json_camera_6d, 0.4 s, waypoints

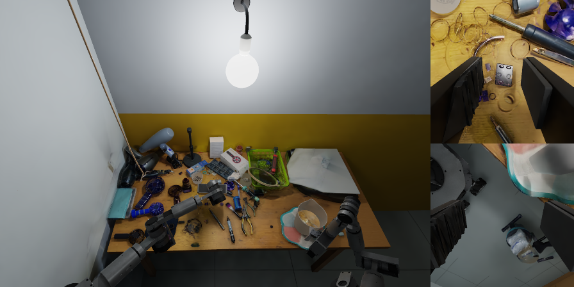R 446 463 988, -3 70 71, 76 -45 47, 72. L -15 270 1226, -1 33 94, 100 3 0, 36. Camera 1133, 2 -70 -71
{"right": {"position": [0.446, 0.463, 0.988], "rotation": [-0.651, -0.557, 0.517, 0.759, -0.450, 0.471], "gripper": 0.072}, "left": {"position": [-0.015, 0.270, 1.226], "rotation": [0.028, -0.943, 0.333, 1.000, 0.029, -0.002], "gripper": 0.036}}

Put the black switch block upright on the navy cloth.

{"right": {"position": [0.446, 0.463, 0.988], "rotation": [-0.651, -0.557, 0.516, 0.759, -0.450, 0.471], "gripper": 0.072}, "left": {"position": [-0.015, 0.294, 1.250], "rotation": [0.103, -0.939, 0.329, 0.994, 0.090, -0.055], "gripper": 0.036}}
